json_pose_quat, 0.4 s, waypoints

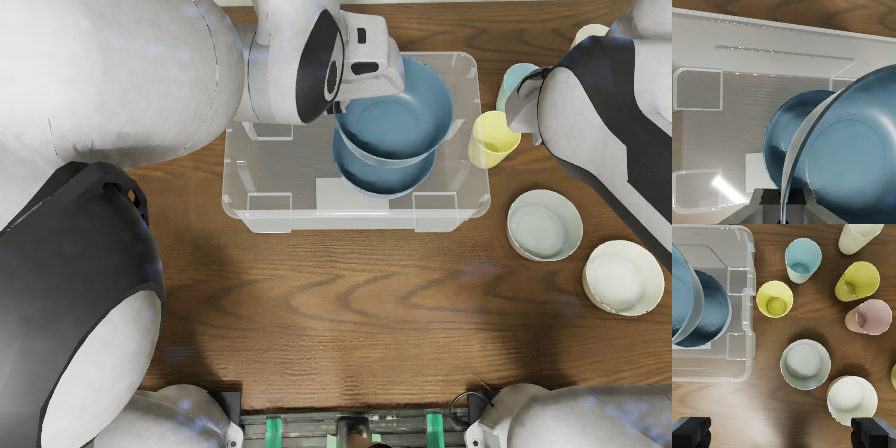R 329 -249 322, -1 -1 -100, 2 -100 1, 78. L 434 32 204, -1 -19 -98, 2 -98 19, 3. Camera 30 38 891, 32 -1 -95, 0 -100 1
{"right": {"position": [0.329, -0.249, 0.322], "rotation": [0.004, 1.000, 0.009, -0.004], "gripper": 0.078}, "left": {"position": [0.434, 0.032, 0.204], "rotation": [0.097, 0.995, 0.010, -0.005], "gripper": 0.003}}

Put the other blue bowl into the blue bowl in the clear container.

{"left": {"position": [0.436, 0.032, 0.127], "rotation": [0.098, 0.995, 0.010, -0.002], "gripper": 0.000}}
